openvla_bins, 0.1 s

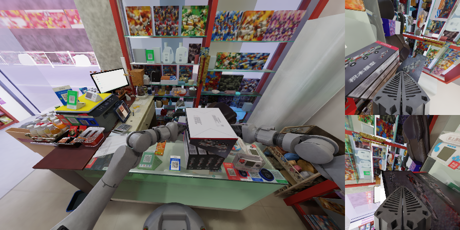R 358 82 633, -37 -9 93, 24 95 18, 0. L 81 82 640, 66 -6 75, 1 -100 -9, 0. Base. Camera 743, 1 -81 -58

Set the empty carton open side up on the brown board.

128 123 125 128 128 128 0 128 124 125 128 128 128 0 128 128 128
